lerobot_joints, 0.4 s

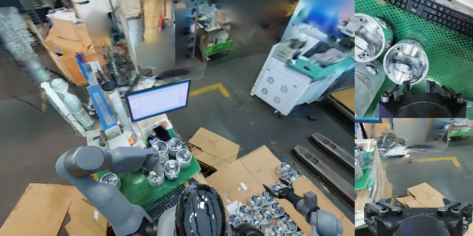R joints -128 51 108 122 50 -35 -51, 299 -451 255, 75 30 -59, 37 -93 -1, 103. L joints 91 57 -46 -127 -35 20 42, 346 259 147, 11 16 -98, -84 54 -1, 33. Camera -58 54 1234, 63 4 -78, 6 -100 0
{"right_j1.pos": -128.4, "right_j2.pos": 51.4, "right_j3.pos": 107.9, "right_j4.pos": 122.3, "right_j5.pos": 50.4, "right_j6.pos": -34.5, "right_j7.pos": -50.6, "right_grip.pos": 100, "left_j1.pos": 91.4, "left_j2.pos": 56.9, "left_j3.pos": -45.7, "left_j4.pos": -127.1, "left_j5.pos": -34.9, "left_j6.pos": 20.2, "left_j7.pos": 42.5, "left_grip.pos": 32}

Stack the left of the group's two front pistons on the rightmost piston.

{"right_j1.pos": -128.4, "right_j2.pos": 51.4, "right_j3.pos": 107.9, "right_j4.pos": 122.3, "right_j5.pos": 50.4, "right_j6.pos": -34.5, "right_j7.pos": -50.6, "right_grip.pos": 100, "left_j1.pos": 92.8, "left_j2.pos": 56.0, "left_j3.pos": -44.0, "left_j4.pos": -132.1, "left_j5.pos": -29.7, "left_j6.pos": 20.5, "left_j7.pos": 38.9, "left_grip.pos": 33}
